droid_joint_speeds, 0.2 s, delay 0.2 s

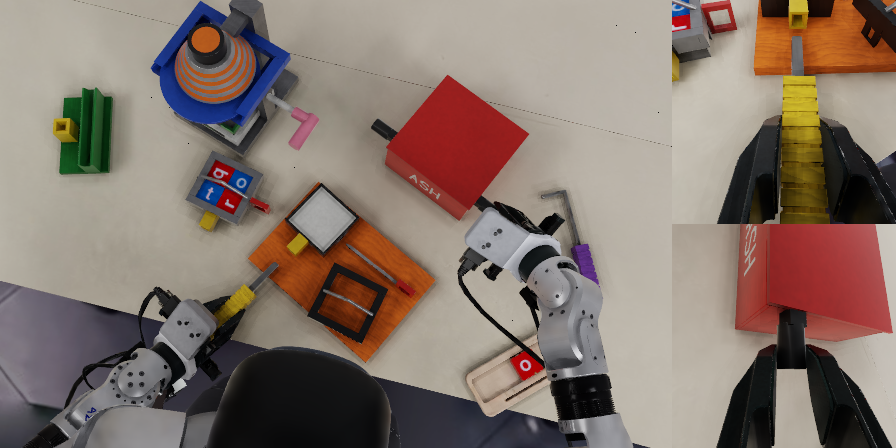R joints -29 -62 19 -5 11 18 36, 340 -177 61, 64 45 -63, 77 -39 51, 17. L joints 33 47 -15 -39 -25 9 4, 158 123 23, 74 -46 -49, -53 -85 0, 20. Camera 85 -28 911, 23 5 -97, 21 -98 0

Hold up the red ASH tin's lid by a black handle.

[0.00, 0.00, -0.01, 0.08, 0.03, -0.09, 0.03, 0.61, 0.00, 0.00, 0.00, 0.00, 0.00, 0.00, 0.00, 0.93]
